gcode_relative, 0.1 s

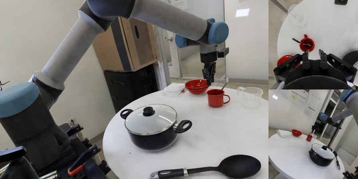R 774 -164 165, 0 -1 -100, -99 -15 0, 39. Camera 62 -522 467, 51 79 -33, 77 -60 -24

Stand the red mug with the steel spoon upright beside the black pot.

G91 G1 X-0.5 Y0.0 Z-1.7 A0.0 B0.0 C0.0 S39.4
